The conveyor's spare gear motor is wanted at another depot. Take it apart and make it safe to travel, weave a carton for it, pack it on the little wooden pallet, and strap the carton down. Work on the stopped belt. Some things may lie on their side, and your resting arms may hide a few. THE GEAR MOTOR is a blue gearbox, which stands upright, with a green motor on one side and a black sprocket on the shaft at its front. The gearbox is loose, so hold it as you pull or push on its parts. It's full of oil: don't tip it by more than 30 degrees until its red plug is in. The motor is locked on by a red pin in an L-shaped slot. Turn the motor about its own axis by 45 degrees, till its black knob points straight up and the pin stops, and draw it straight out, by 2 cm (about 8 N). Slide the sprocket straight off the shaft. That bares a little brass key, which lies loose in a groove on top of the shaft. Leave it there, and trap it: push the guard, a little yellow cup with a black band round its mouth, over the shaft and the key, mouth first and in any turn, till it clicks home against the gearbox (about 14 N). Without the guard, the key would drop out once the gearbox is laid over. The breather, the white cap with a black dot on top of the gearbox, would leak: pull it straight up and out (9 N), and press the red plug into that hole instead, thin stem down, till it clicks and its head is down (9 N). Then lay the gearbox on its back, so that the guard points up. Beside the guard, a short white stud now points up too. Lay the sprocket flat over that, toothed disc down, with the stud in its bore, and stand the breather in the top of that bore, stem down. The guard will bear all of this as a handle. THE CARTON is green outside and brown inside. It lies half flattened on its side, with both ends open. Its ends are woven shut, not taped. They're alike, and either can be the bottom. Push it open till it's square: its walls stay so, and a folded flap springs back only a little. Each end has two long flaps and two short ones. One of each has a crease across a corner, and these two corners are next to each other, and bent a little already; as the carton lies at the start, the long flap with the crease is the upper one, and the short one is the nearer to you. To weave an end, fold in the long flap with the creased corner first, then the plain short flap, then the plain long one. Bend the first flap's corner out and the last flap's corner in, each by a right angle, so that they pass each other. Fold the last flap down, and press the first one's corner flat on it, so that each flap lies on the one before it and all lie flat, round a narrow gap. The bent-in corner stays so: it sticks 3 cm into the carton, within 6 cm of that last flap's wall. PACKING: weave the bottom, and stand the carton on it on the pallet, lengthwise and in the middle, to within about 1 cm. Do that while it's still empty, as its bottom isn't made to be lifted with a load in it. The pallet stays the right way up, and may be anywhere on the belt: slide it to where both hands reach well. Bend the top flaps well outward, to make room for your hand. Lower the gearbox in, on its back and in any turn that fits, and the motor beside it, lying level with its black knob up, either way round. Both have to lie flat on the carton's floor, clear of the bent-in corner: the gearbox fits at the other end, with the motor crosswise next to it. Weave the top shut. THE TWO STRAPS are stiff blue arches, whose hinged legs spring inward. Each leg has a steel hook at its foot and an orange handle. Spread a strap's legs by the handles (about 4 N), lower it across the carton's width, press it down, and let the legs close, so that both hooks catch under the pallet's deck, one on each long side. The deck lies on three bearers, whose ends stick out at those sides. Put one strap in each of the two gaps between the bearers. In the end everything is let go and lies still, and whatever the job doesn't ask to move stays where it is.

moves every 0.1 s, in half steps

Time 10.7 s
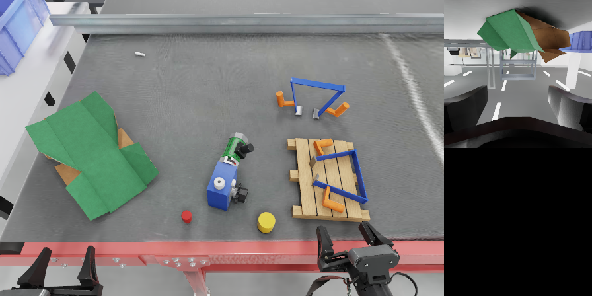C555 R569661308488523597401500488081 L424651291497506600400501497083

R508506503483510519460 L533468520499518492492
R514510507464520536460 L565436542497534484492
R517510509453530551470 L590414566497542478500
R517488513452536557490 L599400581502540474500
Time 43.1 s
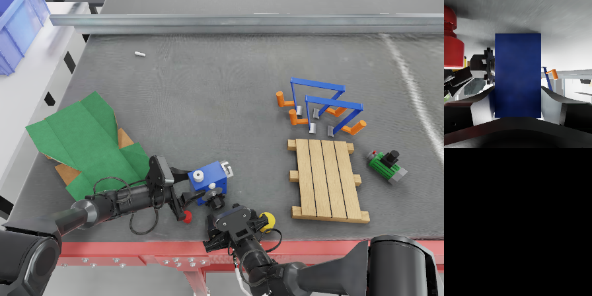C555 R502679323461547579410498457054 L486671339586532541457500590054

R498488504508498499500
R498492502506496498500
R496494500
R498496500
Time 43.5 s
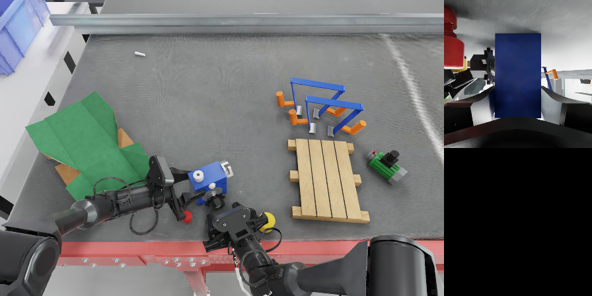C555 R501678324460545580410500456054 L486671339586532541457500590054

hold
hold
hold
R495504512
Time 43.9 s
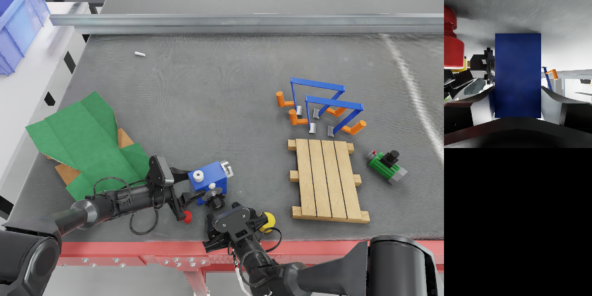C555 R501678323460545580411500455054 L486671339586532541457500590054

R489508521
R486512531
R482514535
R482512531
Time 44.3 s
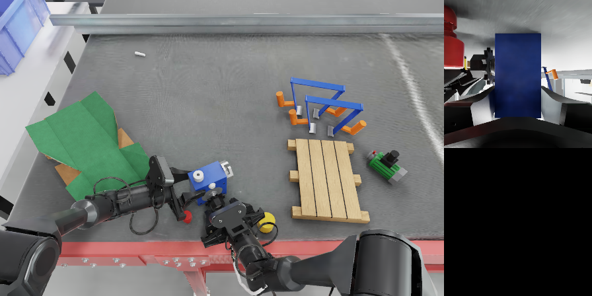C555 R500680327460544580411503454054 L486671339586532541457500590054

R484510525498502506500
R487508517496502506500
R491506511496502504500
R493502508496502504491
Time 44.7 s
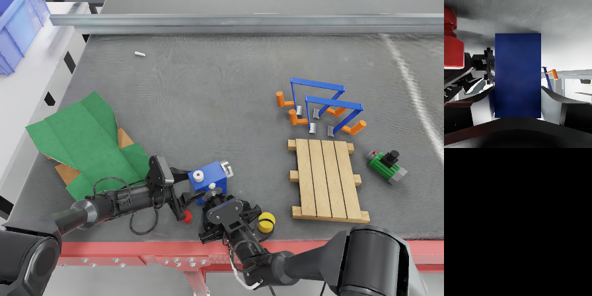C555 R498682330460544580411502454054 L486671339586532541457500590054

R496502506496502504491
R496500504496502504495
R496500504496502504500
R496500504496502504500
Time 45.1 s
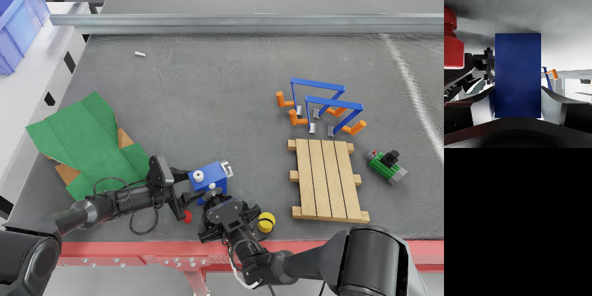C555 R498682330460544580411502454045 L486671339586532541457500590054

R498500504
R500500502498502504460
R500500502498502502460
R502500500500502502465
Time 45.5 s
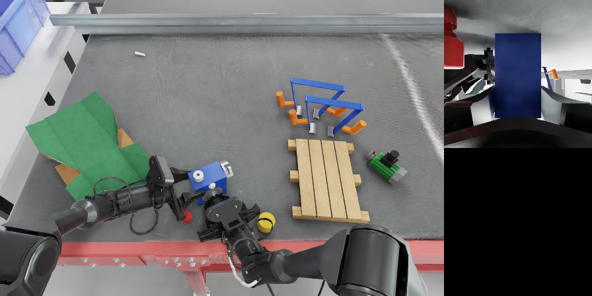C555 R497682330460545580411500455036 L486671339586532541457500590054

R502500500500502500465
R502500500500502500465
hold
hold
R507502488
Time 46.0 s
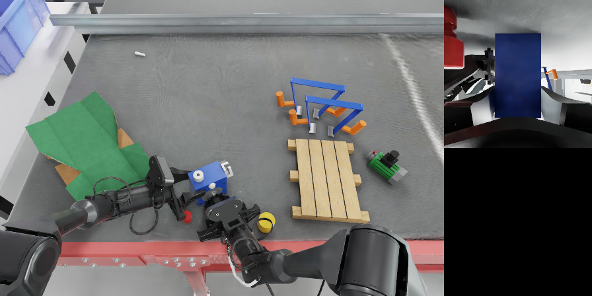C555 R497682330460545580410500455035 L486671339586532541457500590054

R511502479
R518502471
R520504465
R523504461
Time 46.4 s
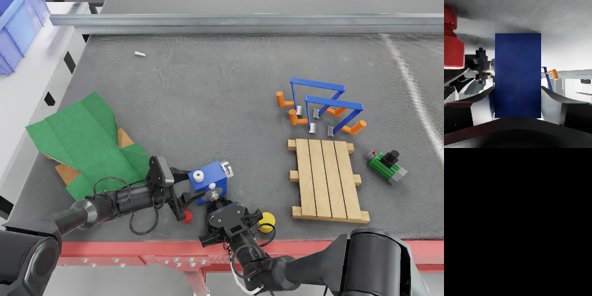C555 R499682327461544581410500456035 L486671339586532541457500590054

R523502461
R518502473
R511500485
R504492494
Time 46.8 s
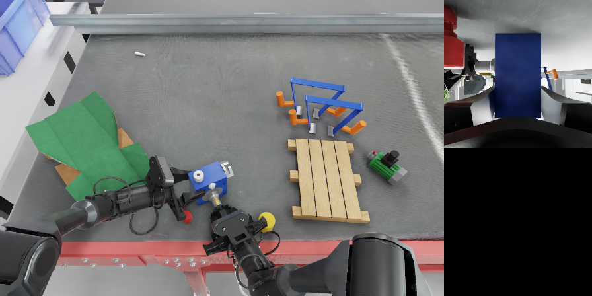C555 R501683323461546580410501456035 L486671339586532541457500590054

R502490498
R502490498
R504490498
R502492498
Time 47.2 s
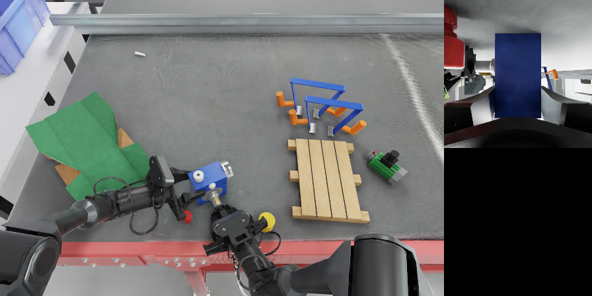C555 R502682323461545580410500456035 L486671339586532541457500590054

R502496500
hold
hold
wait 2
R503478492494498504490
